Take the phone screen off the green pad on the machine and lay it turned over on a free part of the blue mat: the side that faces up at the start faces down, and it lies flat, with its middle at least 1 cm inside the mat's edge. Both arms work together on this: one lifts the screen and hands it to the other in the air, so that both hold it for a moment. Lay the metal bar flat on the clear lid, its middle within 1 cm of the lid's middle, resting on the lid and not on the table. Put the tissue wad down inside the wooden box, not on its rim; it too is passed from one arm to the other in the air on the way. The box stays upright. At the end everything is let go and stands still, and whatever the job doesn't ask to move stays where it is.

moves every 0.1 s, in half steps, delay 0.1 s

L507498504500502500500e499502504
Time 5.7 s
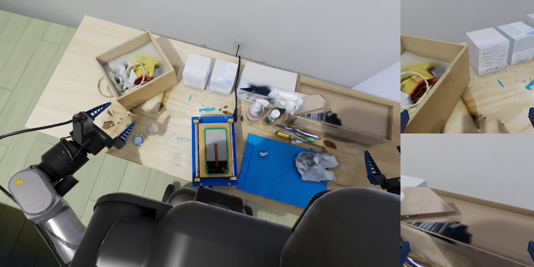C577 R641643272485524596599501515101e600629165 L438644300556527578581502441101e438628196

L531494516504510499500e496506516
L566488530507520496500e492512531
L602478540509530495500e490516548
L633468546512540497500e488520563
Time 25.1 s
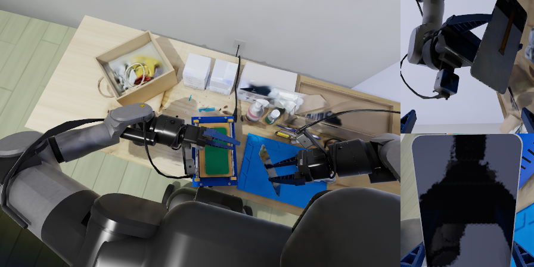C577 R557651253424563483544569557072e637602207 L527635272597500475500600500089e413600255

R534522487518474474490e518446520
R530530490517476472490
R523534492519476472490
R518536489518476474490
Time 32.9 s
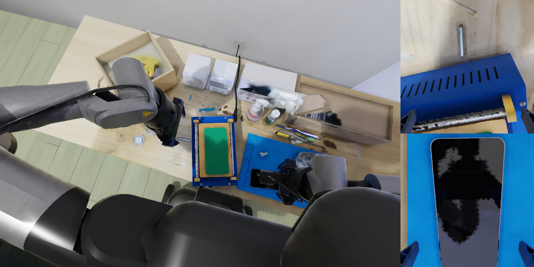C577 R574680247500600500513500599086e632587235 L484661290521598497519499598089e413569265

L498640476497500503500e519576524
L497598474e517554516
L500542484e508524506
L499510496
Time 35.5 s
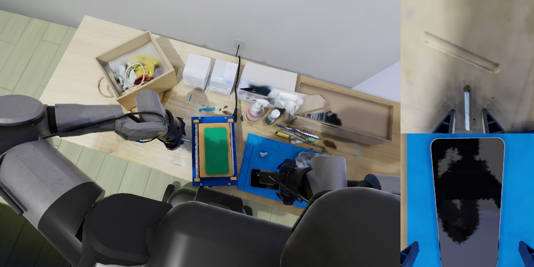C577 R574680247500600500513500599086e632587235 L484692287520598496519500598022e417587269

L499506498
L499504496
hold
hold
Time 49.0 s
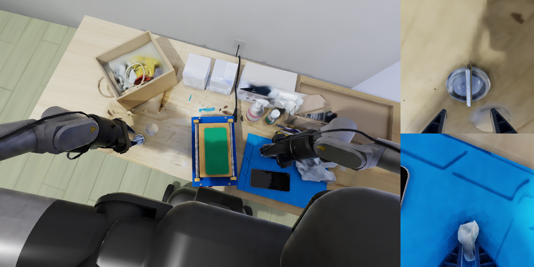C577 R568692273466594495485500599010e629584240 L437683287520598507468500595037e406560247

R489454507500504506491
R477432515501510512491
R460416528503516520491
R447408535505520528491
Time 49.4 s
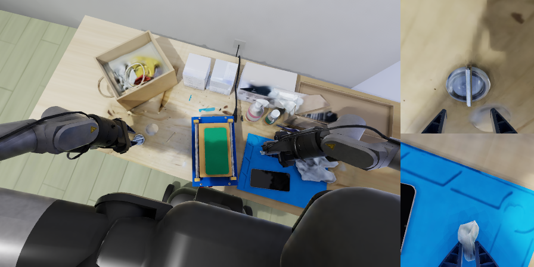C577 R564682274460592497490500600010e631581238 L437683287520598507468500595037e406560247

R441406541507522531491
R440406539505522532491
R437408536504522530491
R438408538504524530491
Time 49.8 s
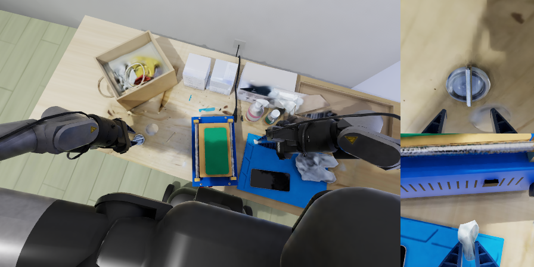C577 R552664282441581507507496600010e634577235 L437683287520598507468500595037e406560247

R432412539505522532491
R429418542505522532491
R424432542504522530491
R422438540504520530491
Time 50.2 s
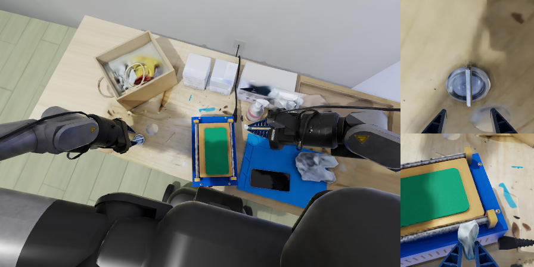C577 R538647290427566520525498597010e634576234 L437683287520598507468500595037e406560247

R441456529504512522491
R461472517502508514491
R481488507500504506491
R492496500
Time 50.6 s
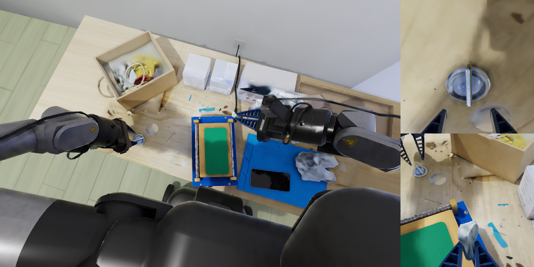C577 R528639296421554529534500594010e632576238 L437683287520598507468500595037e406560247

hold
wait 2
L501500502500498500500e500502500
L508496508499492498500e500504500
L519492518498486494500e498508501
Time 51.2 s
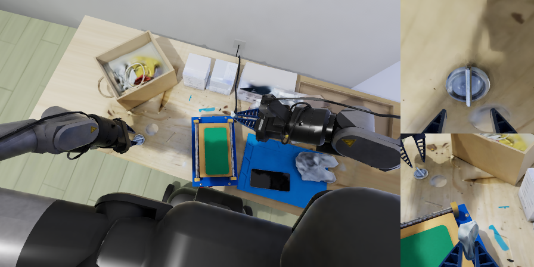C577 R527638296421554529534500594010e631576238 L437683287520598507467500594037e405560247

L532488526497480490500e498512501
L542484532494474487500e498516501
L554478537493470483500e497518503
L565472542492468479500e498522507
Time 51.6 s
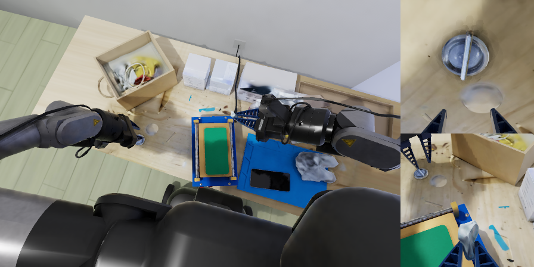C577 R527638296421554529534500594010e631576238 L444681292526596507452507588037e405563248

L576468543489468476500e501524510
L587462545487466475500e502528516
L597452544484468473500e503528520
L606444539480472472500e507528527
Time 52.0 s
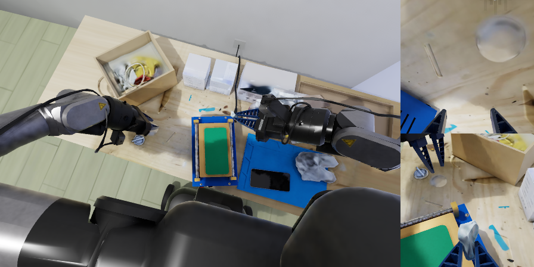C577 R527638296421554529534500594010e631576238 L460674300541591506434524572037e405568250

L611438534478474471500e511526532
L613432527476478471500e514524536
L612426517474482474500e519520538
L611422511473488476500e522514544
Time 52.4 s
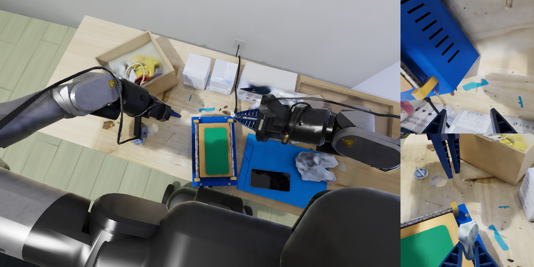C577 R527638296421554529534500594010e631576238 L482661305558582500430549552037e408573256

L606420502471492479500e525510545
L598420494472494483500e527506545
L588422488475498486500e528500540
L576428483476502490500e527496538
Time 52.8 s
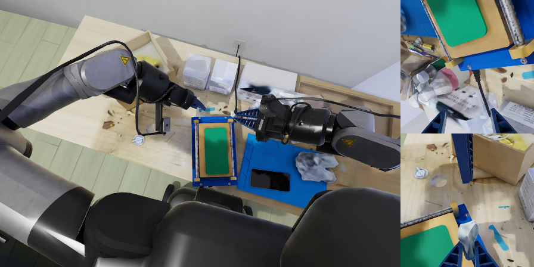C577 R527638296421554529534500594010e631576238 L503645305569572488435568534037e412575265

L565434480479502493500e526494534
L553444481482502495500e522492529
L540456481485504498500e521492523
L527468486489502499500e515492517
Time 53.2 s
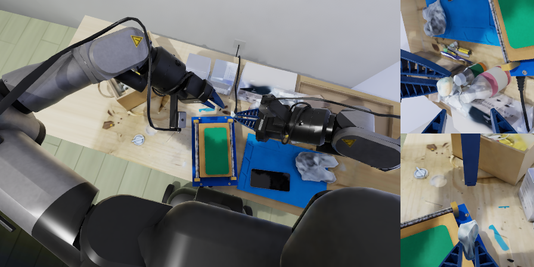C577 R527638296421554529534500594010e631576238 L515632301572566477439575524037e417574271

L516480491e508494508
L505494496e503498503
hold
hold
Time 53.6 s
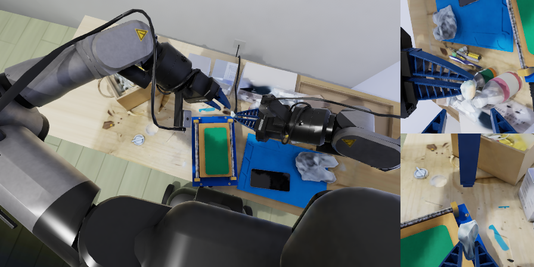C577 R527638296421554529534500594010e631576238 L518629299572564474440577522037e419573273

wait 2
L517516495e509508510
L549542482e523522523
L559548471e526526526
L532526479e517514516
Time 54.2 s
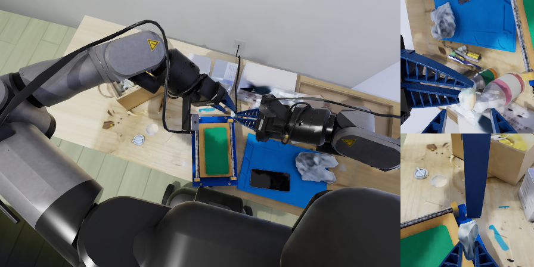C577 R527638296421554529534500594010e631576238 L524634297572564475439577522037e421575275

L507506494
hold
hold
hold
L500500500498500501463
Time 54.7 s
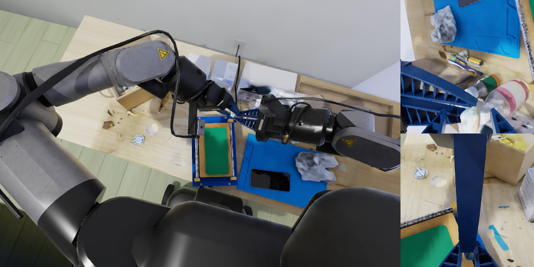C577 R527638296421554529534500594010e631576238 L527636296572564474440577522037e422577276

L500500500498500501463
L500500500500500500476
L501498498500502500490
L501500498500500500491
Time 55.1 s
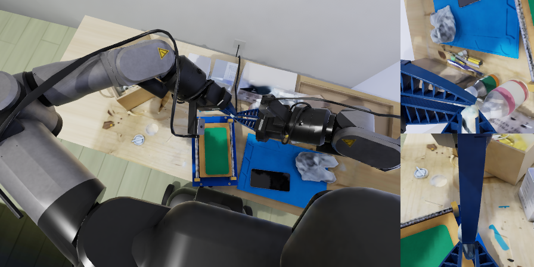C577 R527639296421554528534500594010e631576238 L527636296572564474439577522010e422576276

L501500498500500500491
L501500498499500498491
hold
hold
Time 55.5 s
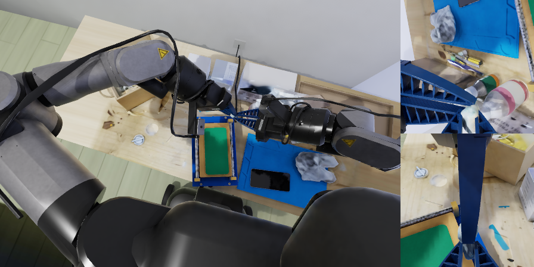C577 R527639296421554528534500594010e631576238 L527636296572564474440577522009e422576276

hold
hold
R500500500499500496532
R500500500498500492532
R506496498496498485524
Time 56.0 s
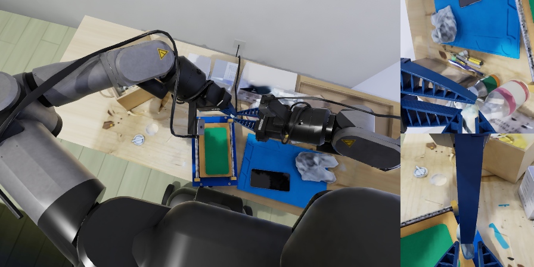C577 R527639296422556528535501594025e631574239 L527636296572564474440577521009e422577276

R511492495495498481506
R528478490497498480500
R545468483494498479500
R555450483494500479500
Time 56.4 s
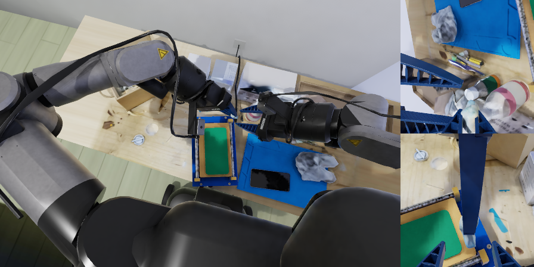C577 R531636294430567525534501594040e630566239 L527636296572564474440577521009e422577276

R554434485497500480500
R545440490498500486500
R533452493499500490500
R517476495498500494500
